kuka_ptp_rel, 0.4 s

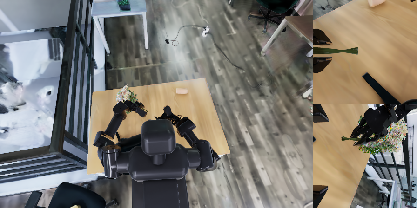R joints 2 -23 27 -111 -14 33 15, 466 -31 189, 64 63 -44, 69 -72 -1, 107. L joints -28 27 -36 -77 -50 -20 -59, 533 108 146, 33 -40 -86, -64 58 -51, 22. Camera -156 6 1469, 48 -2 -88, -6 -100 -1

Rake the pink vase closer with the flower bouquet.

R: PTP_REL {A1 -1.86, A2 1.21, A3 1.29, A4 3.55, A5 0.87, A6 -1.94, A7 0.58}
L: PTP_REL {A1 -2.75, A2 -2.45, A3 -1.00, A4 3.74, A5 0.81, A6 -1.57, A7 -0.37}
L: GRIP(0.0)
